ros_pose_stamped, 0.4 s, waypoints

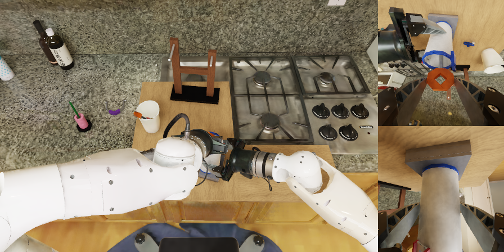R 414 -36 114, 39 82 -42, -90 43 0, 75. L 409 -21 229, 68 -21 -70, 22 97 -8, 50. Camera -3 -2 877, 57 4 -82, 3 -100 -3
right_pose: {position: {x: 0.4137, y: -0.0359, z: 0.1142}, orientation: {x: -0.450, y: 0.714, z: 0.287, w: 0.454}}
right_gripper: {position: 0.0750}
left_pose: {position: {x: 0.4088, y: -0.0206, z: 0.2293}, orientation: {x: 0.089, y: 0.917, z: -0.079, w: 0.380}}
left_gripper: {position: 0.0501}

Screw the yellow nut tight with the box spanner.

right_pose: {position: {x: 0.4138, y: -0.0360, z: 0.1142}, orientation: {x: -0.451, y: 0.714, z: 0.281, w: 0.456}}
right_gripper: {position: 0.0339}
left_pose: {position: {x: 0.4111, y: -0.0262, z: 0.2266}, orientation: {x: 0.120, y: 0.920, z: -0.070, w: 0.367}}
left_gripper: {position: 0.0094}
